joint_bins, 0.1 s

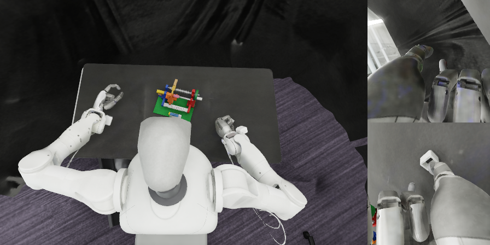R joints -19 -58 77 117 145 5 9, 364 -309 51, 68 -45 -58, -54 -84 2, 44, tips -43 -72 199, -39 -125 198, -17 -77 100, 3 -78 93, 23 -84 83. L joints 69 -75 -9 96 -27 -23 22, 495 262 181, 47 -86 -22, 83 51 -23, 25, tips -44 77 197, -42 110 197, -20 75 101, 1 77 96, 18 80 85. Camera -9 -42 1240, 30 -2 -95, -2 -100 1

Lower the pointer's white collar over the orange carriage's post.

125 138 136 128 121 125 135 122 128 128 128 128 128 128 128 128 128 128 128 128 128 128 128 128 127 128 129 131 128 128 74 128 128 128 128 128 128 128 128 128 128 128 128 128 128 128
